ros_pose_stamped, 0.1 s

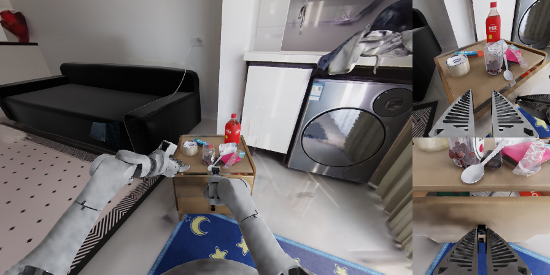R 638 -9 220, 66 0 -75, 0 -100 0, 16. L 661 138 371, 72 -38 -57, -54 -83 -13, 40. Base. Camera 37 24 879, 87 1 -50, 1 -100 0
right_pose: {position: {x: 0.6379, y: -0.0089, z: 0.2197}, orientation: {x: 0.935, y: 0.002, z: 0.355, w: 0.000}}
right_gripper: {position: 0.0162}
left_pose: {position: {x: 0.6606, y: 0.1384, z: 0.3713}, orientation: {x: 0.842, y: -0.279, z: 0.455, w: 0.075}}
left_gripper: {position: 0.0404}
base: {forward: 0.0000, left: 0.0000, turn_left: 0.000}

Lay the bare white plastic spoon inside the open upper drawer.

right_pose: {position: {x: 0.6213, y: -0.0091, z: 0.2197}, orientation: {x: 0.935, y: 0.000, z: 0.355, w: 0.000}}
right_gripper: {position: 0.0053}
left_pose: {position: {x: 0.6660, y: 0.1207, z: 0.3708}, orientation: {x: 0.850, y: -0.284, z: 0.435, w: 0.085}}
left_gripper: {position: 0.0408}
